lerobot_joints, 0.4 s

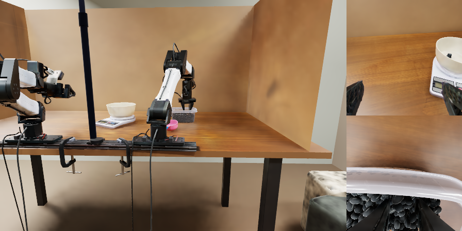R joints -13 139 121 -71 0 -20, 468 -362 49, 3 -1 -100, 12 -99 1, 25. L joints 19 23 12 -7 29 8, 255 255 185, 95 -17 -27, -18 -98 0, 95. Camera -767 -351 290, 98 6 -20, 6 -100 0
{"right_j1.pos": -13.1, "right_j2.pos": 139.4, "right_j3.pos": 121.5, "right_j4.pos": -70.5, "right_j5.pos": 0.4, "right_j6.pos": -20.1, "right_grip.pos": 26, "left_j1.pos": 19.3, "left_j2.pos": 23.0, "left_j3.pos": 12.0, "left_j4.pos": -7.2, "left_j5.pos": 28.7, "left_j6.pos": 8.3, "left_grip.pos": 99}

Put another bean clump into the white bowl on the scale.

{"right_j1.pos": -13.2, "right_j2.pos": 140.8, "right_j3.pos": 121.0, "right_j4.pos": -69.7, "right_j5.pos": 0.1, "right_j6.pos": -20.3, "right_grip.pos": 26, "left_j1.pos": 19.3, "left_j2.pos": 23.0, "left_j3.pos": 12.0, "left_j4.pos": -7.2, "left_j5.pos": 28.7, "left_j6.pos": 8.3, "left_grip.pos": 100}
